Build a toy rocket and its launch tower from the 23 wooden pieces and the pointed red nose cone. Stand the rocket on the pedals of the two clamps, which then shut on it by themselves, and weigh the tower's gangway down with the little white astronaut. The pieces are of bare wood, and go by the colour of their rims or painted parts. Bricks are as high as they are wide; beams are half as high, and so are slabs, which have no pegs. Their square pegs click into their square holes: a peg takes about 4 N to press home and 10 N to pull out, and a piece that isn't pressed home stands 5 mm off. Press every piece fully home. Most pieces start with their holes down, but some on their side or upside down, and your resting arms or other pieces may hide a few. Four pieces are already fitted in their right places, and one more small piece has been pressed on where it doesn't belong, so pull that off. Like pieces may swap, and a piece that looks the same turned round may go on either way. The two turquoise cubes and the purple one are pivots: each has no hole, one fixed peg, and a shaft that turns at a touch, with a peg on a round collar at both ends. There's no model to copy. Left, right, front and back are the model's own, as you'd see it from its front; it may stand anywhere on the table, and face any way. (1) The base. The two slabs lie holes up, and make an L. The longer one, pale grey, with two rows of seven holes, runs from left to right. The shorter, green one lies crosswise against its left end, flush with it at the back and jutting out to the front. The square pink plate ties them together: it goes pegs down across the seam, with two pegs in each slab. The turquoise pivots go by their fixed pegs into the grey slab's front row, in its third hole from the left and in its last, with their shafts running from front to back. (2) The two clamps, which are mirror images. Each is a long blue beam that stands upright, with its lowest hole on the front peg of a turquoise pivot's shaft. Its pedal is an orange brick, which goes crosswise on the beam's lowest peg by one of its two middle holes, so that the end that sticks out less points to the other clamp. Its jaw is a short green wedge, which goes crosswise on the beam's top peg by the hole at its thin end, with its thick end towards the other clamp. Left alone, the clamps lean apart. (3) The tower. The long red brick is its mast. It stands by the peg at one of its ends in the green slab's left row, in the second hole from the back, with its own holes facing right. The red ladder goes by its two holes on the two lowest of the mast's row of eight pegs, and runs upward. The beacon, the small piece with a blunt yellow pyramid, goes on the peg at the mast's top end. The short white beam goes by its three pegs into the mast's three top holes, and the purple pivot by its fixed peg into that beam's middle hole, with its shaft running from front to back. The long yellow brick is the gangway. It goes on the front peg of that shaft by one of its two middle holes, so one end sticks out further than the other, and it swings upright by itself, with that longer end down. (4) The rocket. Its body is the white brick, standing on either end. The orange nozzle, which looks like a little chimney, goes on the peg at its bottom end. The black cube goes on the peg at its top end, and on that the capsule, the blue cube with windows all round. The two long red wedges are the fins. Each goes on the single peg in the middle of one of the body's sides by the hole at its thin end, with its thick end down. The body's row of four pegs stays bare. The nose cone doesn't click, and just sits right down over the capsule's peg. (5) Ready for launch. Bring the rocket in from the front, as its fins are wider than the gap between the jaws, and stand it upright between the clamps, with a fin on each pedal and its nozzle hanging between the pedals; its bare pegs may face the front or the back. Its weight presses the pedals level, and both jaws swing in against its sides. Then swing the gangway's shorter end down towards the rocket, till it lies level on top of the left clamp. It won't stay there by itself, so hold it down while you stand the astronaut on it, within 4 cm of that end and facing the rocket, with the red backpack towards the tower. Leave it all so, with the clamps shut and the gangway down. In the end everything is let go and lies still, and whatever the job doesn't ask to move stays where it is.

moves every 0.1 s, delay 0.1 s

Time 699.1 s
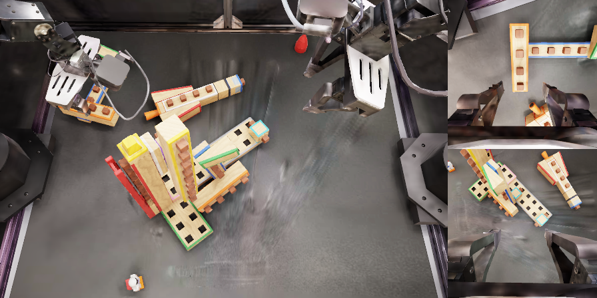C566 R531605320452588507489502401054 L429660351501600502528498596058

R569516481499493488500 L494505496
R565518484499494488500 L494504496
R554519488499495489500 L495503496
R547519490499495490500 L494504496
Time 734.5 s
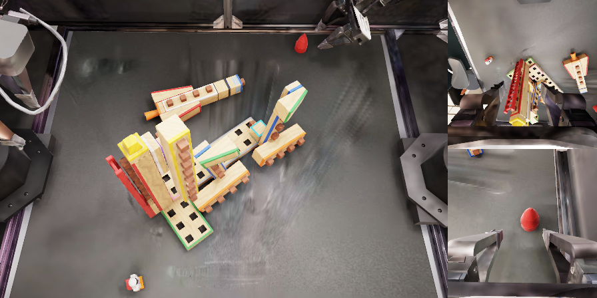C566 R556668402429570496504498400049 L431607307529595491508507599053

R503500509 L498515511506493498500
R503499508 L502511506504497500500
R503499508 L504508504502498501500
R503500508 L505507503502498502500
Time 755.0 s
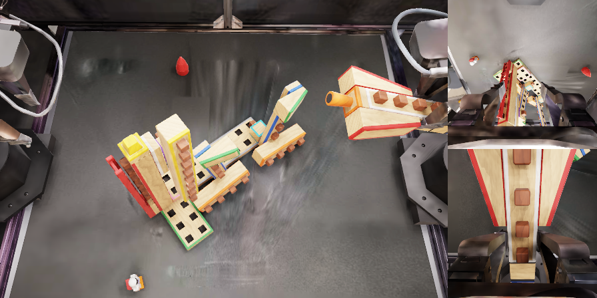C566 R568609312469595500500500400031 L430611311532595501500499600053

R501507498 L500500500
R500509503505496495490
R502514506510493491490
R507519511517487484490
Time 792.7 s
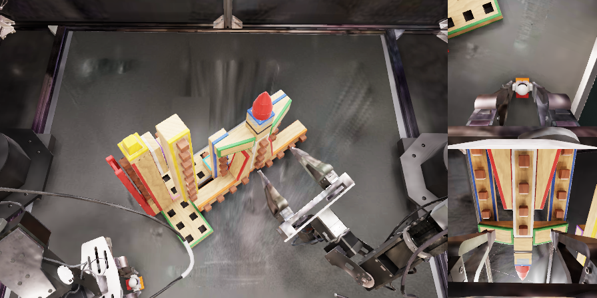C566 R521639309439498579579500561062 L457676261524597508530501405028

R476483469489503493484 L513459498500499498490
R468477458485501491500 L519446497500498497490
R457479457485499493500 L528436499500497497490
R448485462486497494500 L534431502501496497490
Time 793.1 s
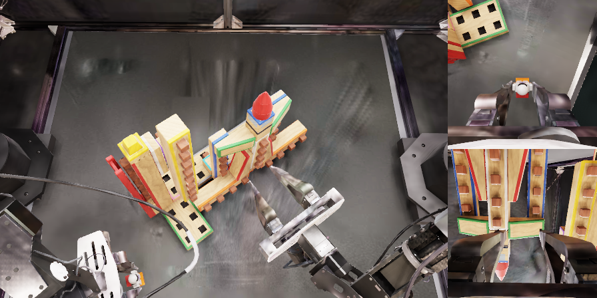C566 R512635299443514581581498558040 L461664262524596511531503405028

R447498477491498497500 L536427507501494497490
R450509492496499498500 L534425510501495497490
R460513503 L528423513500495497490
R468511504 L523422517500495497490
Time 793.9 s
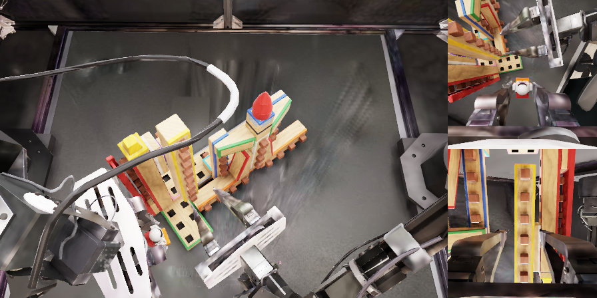C566 R490637291442525577580501560040 L477616273524596517543505410028

R496499501 L491423529498495499490
R497500501 L486426531498496499490
R498499501 L496443542497495499490
L508460553497495499490
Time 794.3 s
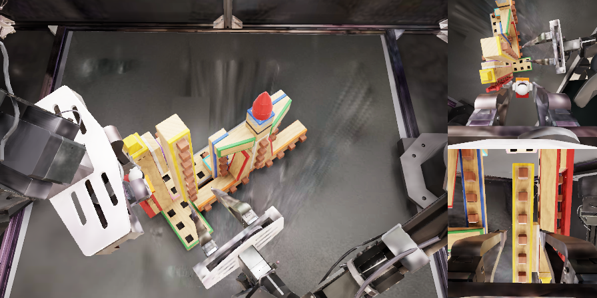C566 R489636291441525577580501560040 L475592284522596517548505412028

L524485562497493499490
L533506563499493500490
L533516558499494500490
L530517554499495499490
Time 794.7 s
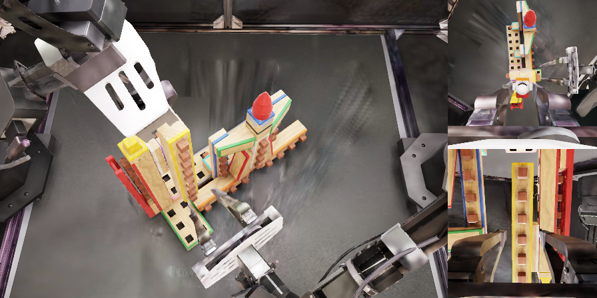C566 R489636291441524577580501560040 L482587305520597516555503416028

L524514547499496498490
L519514541499497499490
L513511531500498499490
L510509524500498500490
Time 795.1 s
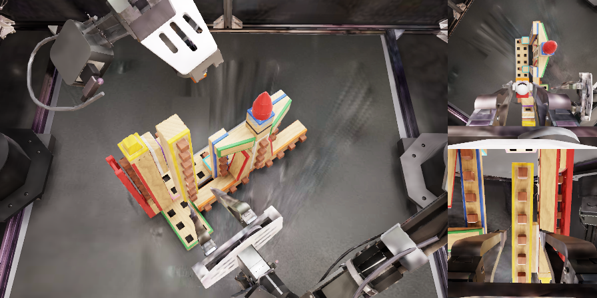C566 R489636291441524577580501560040 L490592323521597516559501420028

L506505512
L504504504
L503501499
L503500498
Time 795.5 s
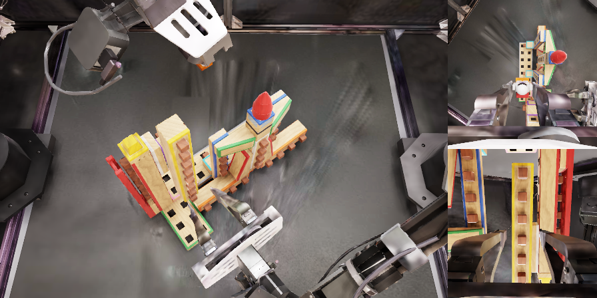C566 R489637291441524577580501560040 L491594328520597516561501421028

L503500498
L503500497
L502499498
L502499498
L501499498
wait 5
R494502508
R488504515
R480508527500501501500
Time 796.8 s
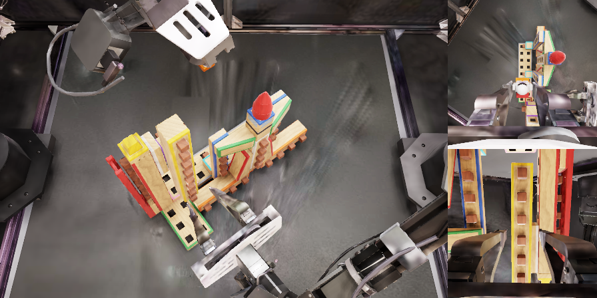C566 R488637292441525577580501561040 L492594327520597516561501420028

R474510533499501502500
R474507521491501512500
R476501505484500521500
R478495490479498528500
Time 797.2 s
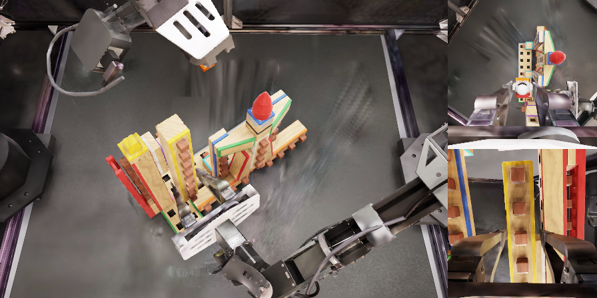C566 R480640302441524577580512558040 L492594327520597516561501420028

R480490483477498531500
R481486482476498533500
R482483483475498533500
R485480485476498532500
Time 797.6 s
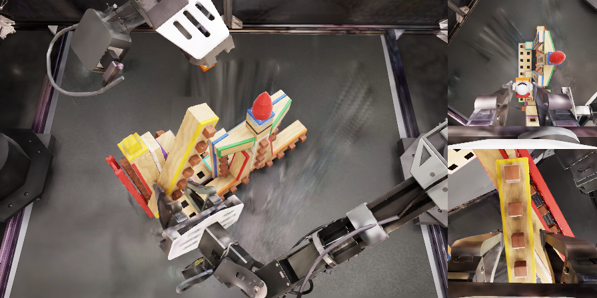C566 R473637298431520570566557549040 L492594327520597516560501420028

R488479486476498532500
R491478488478498530500
R493478491480499528500
R495478493482499525500
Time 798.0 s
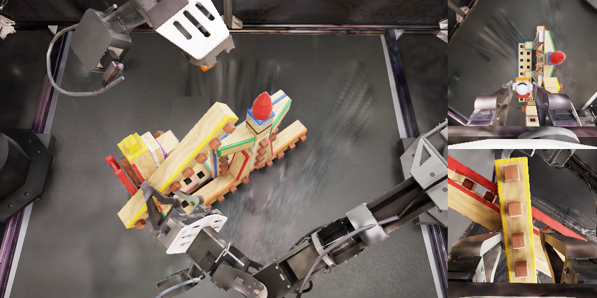C566 R469632295425511565537588529040 L492594327520597516560501420028

R497479494484499522500
R498481495486499519500
R499480496487499518500
R500483496490499515500
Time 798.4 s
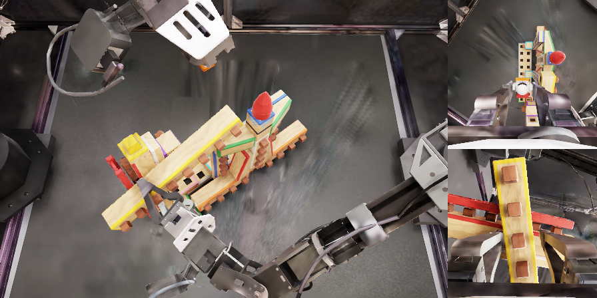C566 R468627294422504563514598512040 L492594327520597516560501420028

R501483496492499512500
R501487496495499508500
R501489497496499505500
R502490498497500504500
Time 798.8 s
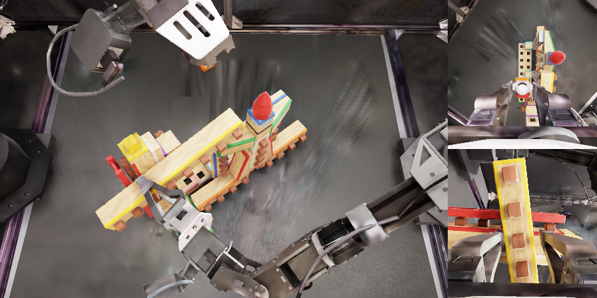C566 R467625294422500562504600505040 L492594327520597516560501420028

R502490497498500503500
R501490498498500503500
R501490498498500503500
R501491498498500503500
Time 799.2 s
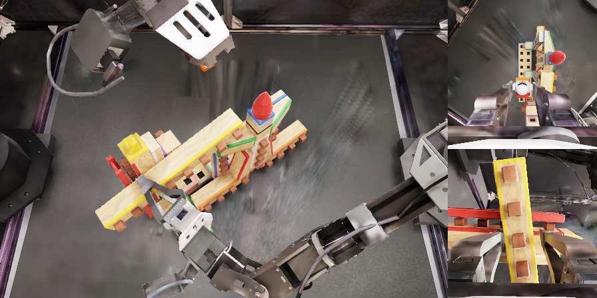C566 R468625294422500562503600505040 L492594327520597516560501420028

R501492498
R501492498
R501494498
R501496498
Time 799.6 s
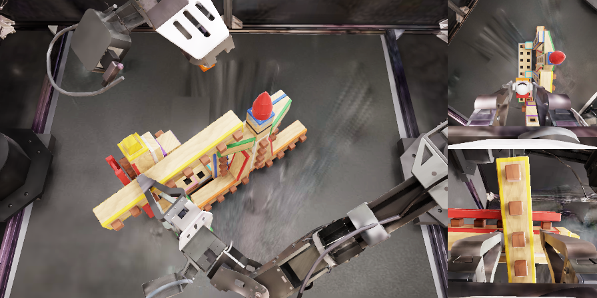C566 R468624294422499563501600503040 L492594327520597516560501420028

R500499498
hold
hold
hold
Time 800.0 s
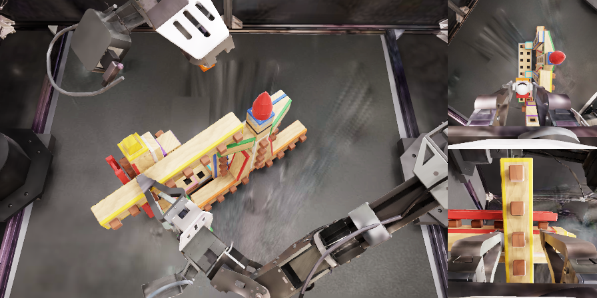C566 R468623293422499563501600503040 L492594327520597516560501420028

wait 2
R500499500 L506506493
R500500501499500500500 L512512484
L518520477
R501499501499500501500 L520523473
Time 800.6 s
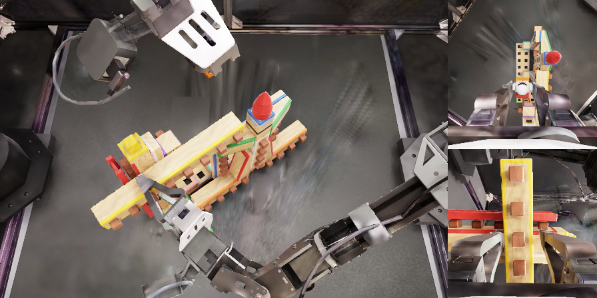C566 R468623293422499562501600503040 L494596324521597516560500420028

L518522476
R501498501499500502500 L512524484
R501499502 L508523491
R501500502 L505522496
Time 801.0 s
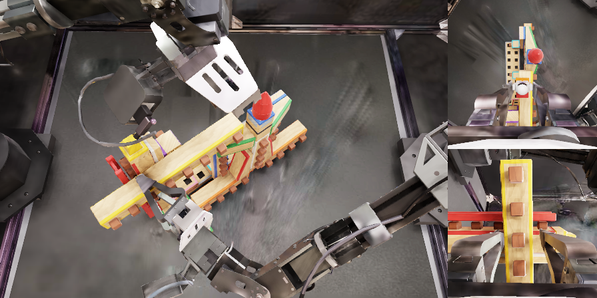C566 R468623293422498562499600501040 L500604316521596516560500420028

R501501502 L502520497
R501501502 L501516497
R501501502 L500514498
L499512500
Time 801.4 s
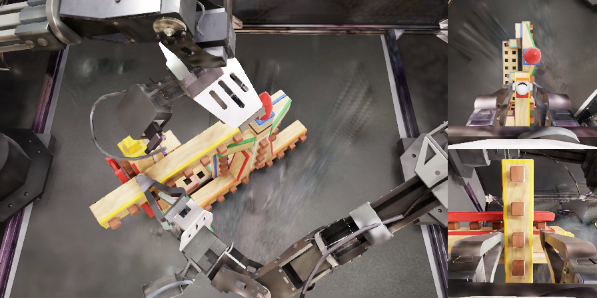C566 R468622293422498562499600501040 L501608315521596516560500420028

L499511501
L498510501
L498509501
L498506501
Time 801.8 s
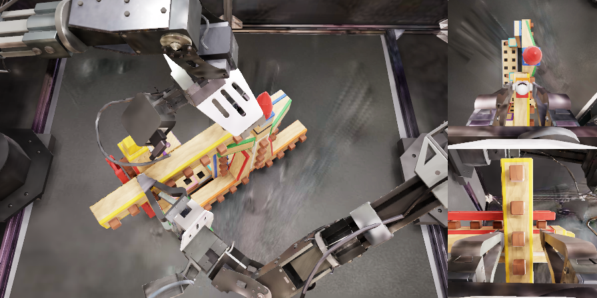C566 R468623293422498562499600501040 L501612315520597516560501420028

L498502501
L498499501
L498498500
L498498500
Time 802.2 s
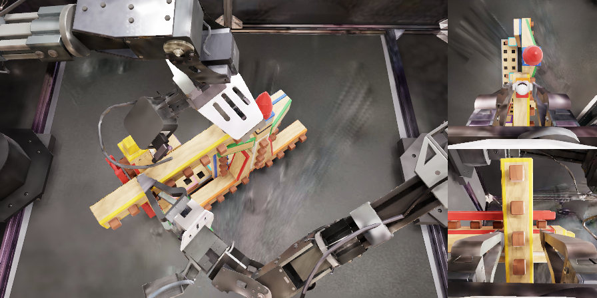C566 R468623293422498562499600501040 L501614315520597516560501420028

L497498501
L498498500
L499498500
hold
hold
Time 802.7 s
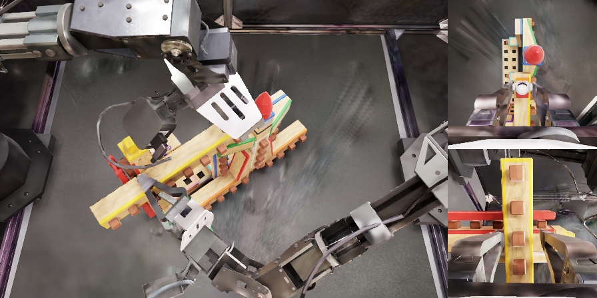C566 R468623293422498562499600501040 L501614315520597516560501420028

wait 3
L499502500
L499504500500500499490
L500506500
L500507500
L500508500
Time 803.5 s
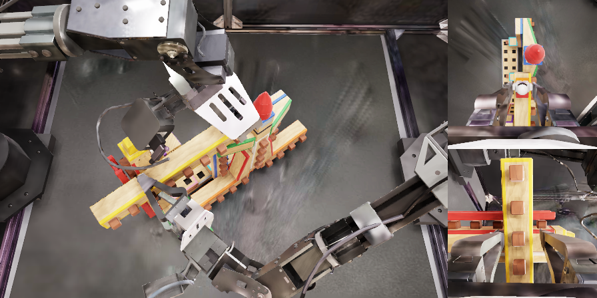C566 R468623293422498562499600501040 L501615315521596516560500420028

L500507500
L500507500
L500507500
L500505500
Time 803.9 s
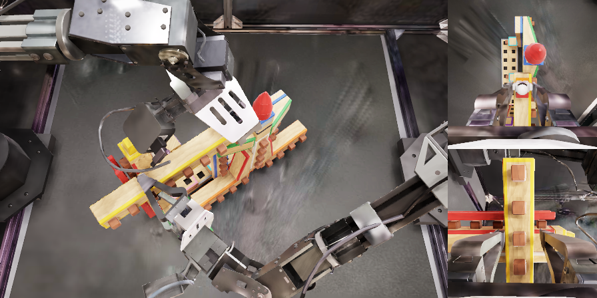C566 R468623293422498562499600501040 L501616315521596516560500420028

L500504501
L500504501
L500505500
L501505499
L500505500
L500500500500500500490
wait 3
L500500500500500500525
L501499500500500500525
